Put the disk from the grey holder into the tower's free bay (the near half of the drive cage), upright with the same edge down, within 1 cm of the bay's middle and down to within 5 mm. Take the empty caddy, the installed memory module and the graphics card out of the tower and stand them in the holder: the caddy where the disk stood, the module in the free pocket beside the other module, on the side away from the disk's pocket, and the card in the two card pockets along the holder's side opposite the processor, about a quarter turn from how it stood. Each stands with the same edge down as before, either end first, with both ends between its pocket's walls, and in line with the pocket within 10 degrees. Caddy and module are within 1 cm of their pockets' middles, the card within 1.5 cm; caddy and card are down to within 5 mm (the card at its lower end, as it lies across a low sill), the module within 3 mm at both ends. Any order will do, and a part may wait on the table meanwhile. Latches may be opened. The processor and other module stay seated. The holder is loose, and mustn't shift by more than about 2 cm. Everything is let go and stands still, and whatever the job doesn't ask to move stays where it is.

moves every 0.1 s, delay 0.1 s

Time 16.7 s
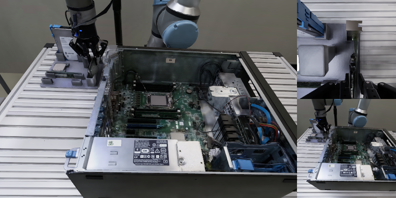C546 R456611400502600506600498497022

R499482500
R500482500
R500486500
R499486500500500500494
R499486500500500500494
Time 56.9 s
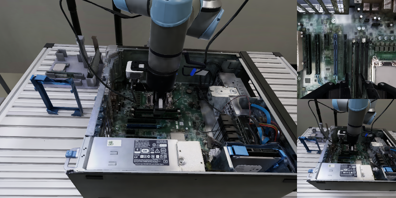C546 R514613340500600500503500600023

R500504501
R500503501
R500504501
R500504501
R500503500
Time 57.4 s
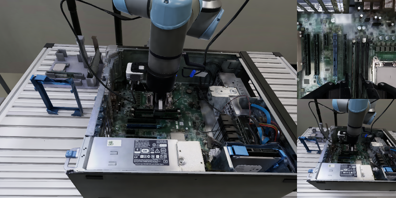C546 R514614341500600500503500600023

R500502500500500500478
R500502501500500500478
R500501501500500500479
R501501501500500500493
hold
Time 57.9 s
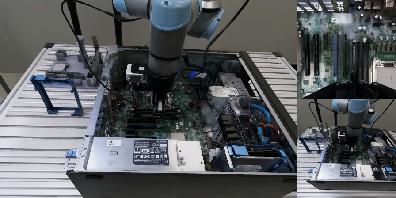C546 R514615340500600500503500600003

hold
R500499501
R500498501
R500497501
R500497501
R500497500
R500497500
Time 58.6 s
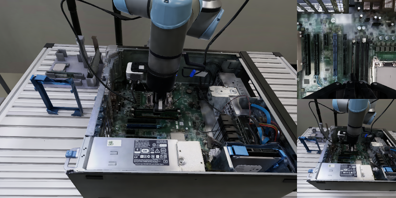C546 R514614341500600500503500600003

R500496500
R500496500
R500496500
R500496499
R500491499
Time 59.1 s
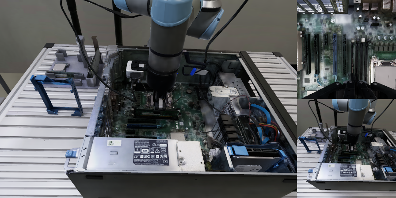C546 R514613341500600500503500600003

R500486499
R500489500
R500495499
R500499500
R500499499
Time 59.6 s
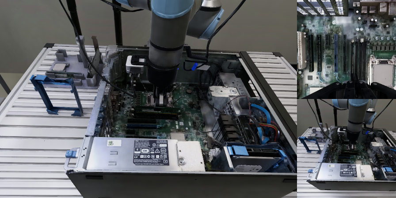C546 R514609341500600500503500600003

R496494500
R488479502
R478458506
R470438512
R469427520
R473423528
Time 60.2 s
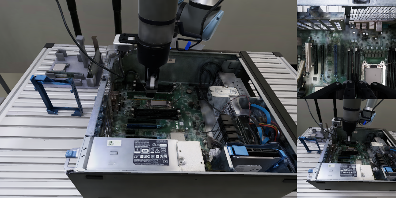C546 R507593344500600501503499600003

R480428532
R488441530
R494462522
R498483510
R499495503
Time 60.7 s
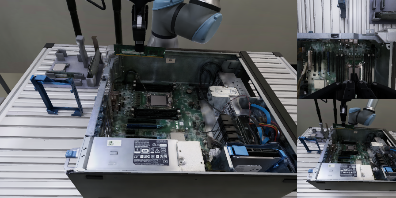C546 R500568356500600500503500600003

hold
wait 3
R486500496
R451501488
R406505483
R376511488
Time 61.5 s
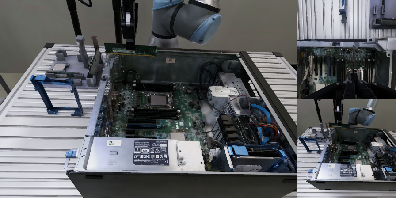C546 R490567354500600500503500600003

R376516499
R409514506
R455508505
R489503502
hold
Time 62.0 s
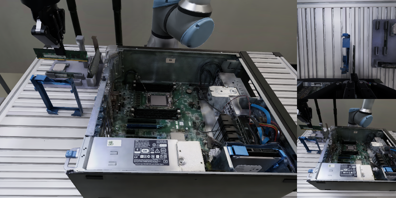C546 R450572354500600500503500600003

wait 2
R492510504
R474534518
R453565539
R445586558
R451590568500501500498
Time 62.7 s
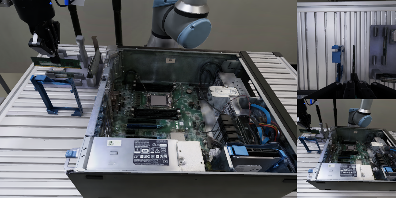C546 R439586363500600500503500600003

R467578565
R482553547
R493524522
R499506505
hold
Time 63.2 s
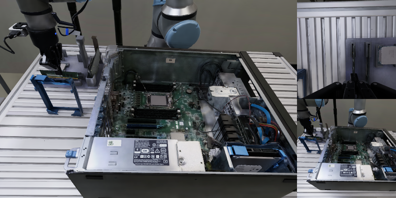C546 R427612384500600500504500600003

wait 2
R500502500
R500503500
R500503500
R500503500
R500503500
R500504500
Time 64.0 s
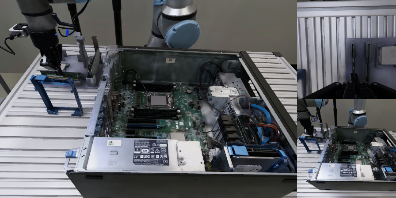C546 R427613384500600500504500600003

R500503500
R500503500
R500503500
R500504500
R500504500
